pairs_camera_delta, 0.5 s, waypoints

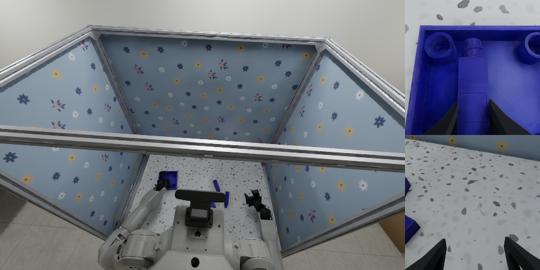R 360 454 1263, -26 -35 90, 96 -19 20, 59. L -319 398 1399, -6 2 100, 100 -3 6, 29. Camera 1347, 2 -67 -74

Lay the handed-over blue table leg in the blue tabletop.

R: position x=+0 y=+0 z=+0 rotation rx=+0.0 ry=+0.1 rz=+0.0 grip=+1 | L: position x=-3 y=-1 z=+0 rotation rx=+0.0 ry=-0.1 rz=+0.0 grip=+13
